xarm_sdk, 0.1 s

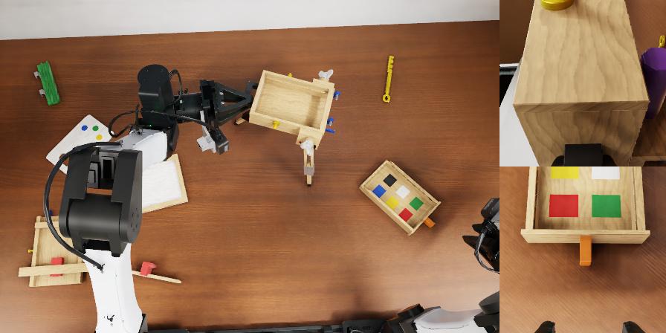R 178 -409 104, 49 42 -76, 65 -76 0, 29. L 460 18 160, 11 -99 -4, 1 4 -100, 14. Camera 27 32 896, 37 -2 -93, -5 -100 0
right.set_servo_cartesian([178.2, -408.6, 103.8, 179.8, -40.2, 40.8])
right.set_gripper_position(263)
left.set_servo_cartesian([459.6, 18.1, 159.7, -92.0, 0.9, -173.8])
left.set_gripper_position(128)

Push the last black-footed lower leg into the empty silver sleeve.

right.set_servo_cartesian([178.2, -408.6, 103.7, 179.7, -40.2, 40.9])
right.set_gripper_position(266)
left.set_servo_cartesian([459.3, 18.2, 153.0, -92.3, 1.0, -173.9])
left.set_gripper_position(0)
